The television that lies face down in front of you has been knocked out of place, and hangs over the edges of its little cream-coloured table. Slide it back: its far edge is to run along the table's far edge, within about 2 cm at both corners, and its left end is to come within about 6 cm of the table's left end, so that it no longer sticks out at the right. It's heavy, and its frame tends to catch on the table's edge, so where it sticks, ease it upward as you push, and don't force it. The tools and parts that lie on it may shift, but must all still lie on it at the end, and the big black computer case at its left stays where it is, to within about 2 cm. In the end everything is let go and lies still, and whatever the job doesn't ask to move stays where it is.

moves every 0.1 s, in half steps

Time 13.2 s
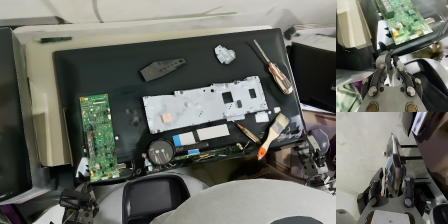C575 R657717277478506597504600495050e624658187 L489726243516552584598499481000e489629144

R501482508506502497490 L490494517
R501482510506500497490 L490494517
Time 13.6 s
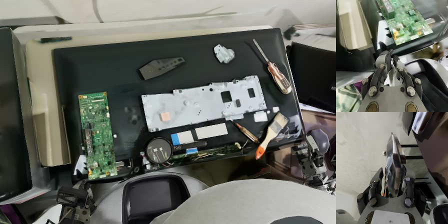C575 R656718278478506597504600495050e623658187 L487725244516552584598499481000e488629144

R501482510506502497490 L490494519
R501482508504502496490 L490494517
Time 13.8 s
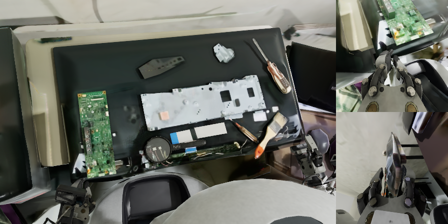C575 R656718278478505597504600495050e622658187 L486725245516552584598499481000e488630145

R499482508 L490494517
R501482508506500499490e487504505 L493494515
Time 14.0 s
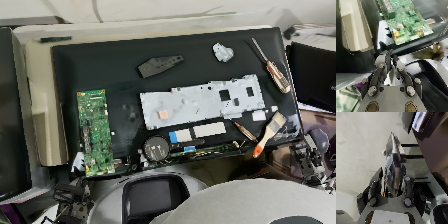C575 R655717278478506597504600495050e621658186 L485725247516552584598499481000e487630145

R501482510506500499490e487506507 L490494517
R501482512506502497490 L492494517
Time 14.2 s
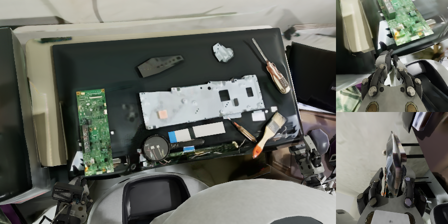C575 R654718277478506597504600495050e620658187 L484725247516552584598499482000e487631145

R501482512506502497490 L492494517
R501480512506502497490 L493494515
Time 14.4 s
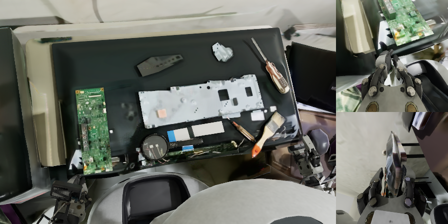C575 R653718278478506597504600495050e619658187 L484725248516552584598500482000e487631146

R501480512506502497490 L493496515
R501482510506502499490 L493496515
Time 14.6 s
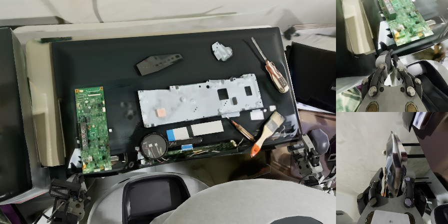C575 R653717278478506597504600495050e619658187 L483725249516552584598500481000e486631146

R505482509506500499490 L497496512
R500500500500500500490 L500500500
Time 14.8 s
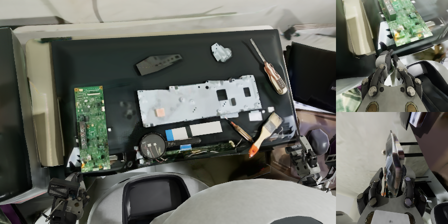C575 R652720277478508597503600493050e619658187 L482725250516551584598500482000e486632146

R500500500500500500490 L500500500
hold
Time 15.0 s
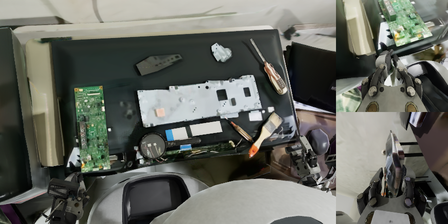C575 R652720277478508597503600493050e619658187 L482724250516551585598500482000e486632146

hold
hold
R500494500504500498490 L501500492
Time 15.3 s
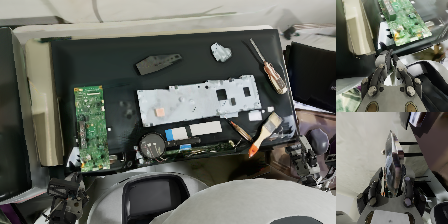C575 R652720277478508597503600493050e619658187 L482725250516551585598500481000e486632146

R500486500508500497490 L503498484
R500482500509500495490 L507492469498500500514
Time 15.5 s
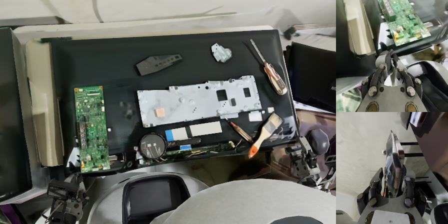C575 R652720277478507597503600494050e619658187 L482724249516550585598500481000e486631146

R500478504511502495490 L508488457498500502507
R499474506511502495490 L508480457498500502530
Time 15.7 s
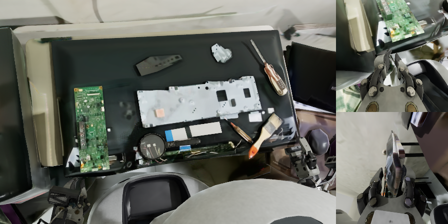C575 R652719276479505598504600496050e618658187 L483722245516550585598500481012e487627144

R499474510511500495490 L508474461498498500525
R497472512511500495490 L507468465498498500540
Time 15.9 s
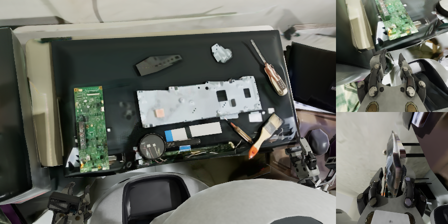C575 R651718276480504598505600497050e617658187 L484719241516551585598500481035e487623141

R493472513511500495490 L507468467498500500532
R493474513511498495490 L507472472500500500538
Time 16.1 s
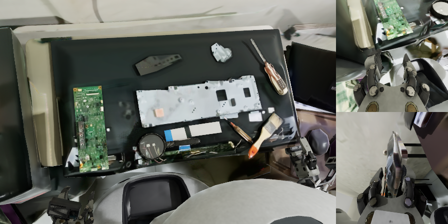C575 R651717276480503598505600498050e617658186 L484715239517551585598499481060e488620140

R493478511511498495490 L506478476500498500524
R491480513509498495490 L503490484498498502512
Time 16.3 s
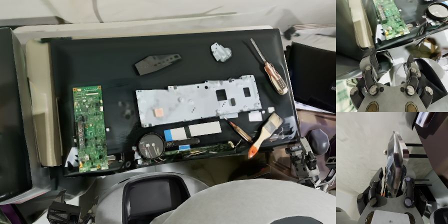C575 R651717276480502598506600499051e617658186 L485714237516550585598499481076e488618139

R489482513506498497490 L501498490
R489482515506498497490 L499500494
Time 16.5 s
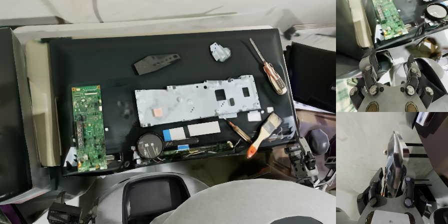C575 R650717276480502598506600499051e616658186 L485713237516551585598500482078e489617138

R489482515506498497490 L499502494
R489482513506498499490 L500502496
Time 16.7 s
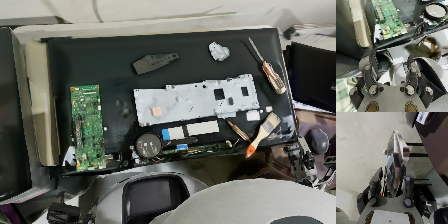C575 R649717276480502598507600499051e615658186 L485713237516551585598500482078e489617138

R489482513506498499490 L500502496
R489482513506498497490 L500502496
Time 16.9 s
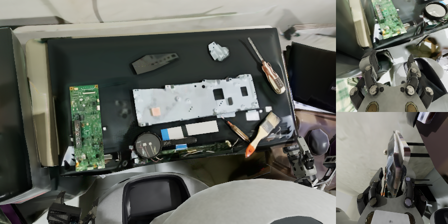C575 R649717276480502598506600500051e615658186 L485713237516551585598500482078e489616138

R489482513506500497490
R489484513506500497490
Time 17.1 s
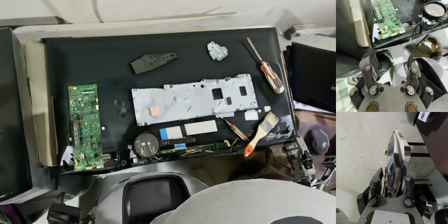C575 R647717277480502598507600500051e614658186 L485713237516551585598500482078e489616138

R489484513506498499490
R491482513506498499490
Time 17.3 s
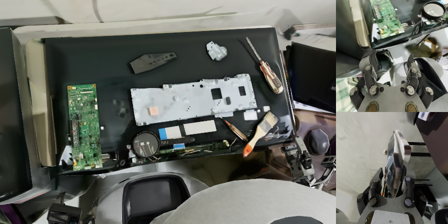C575 R647717277480502598506600500051e614658186 L485713236515551585598500482078e489616138

R489482515506498497490
R487482515506498497490
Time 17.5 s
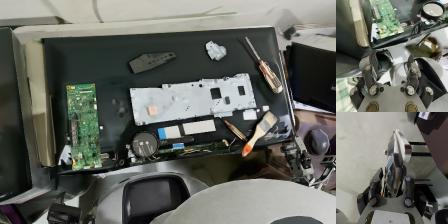C575 R646717277480502598507600500051e613658186 L485713236515551585598500482078e489616138

R487482513506498499490
R489482515506498499490
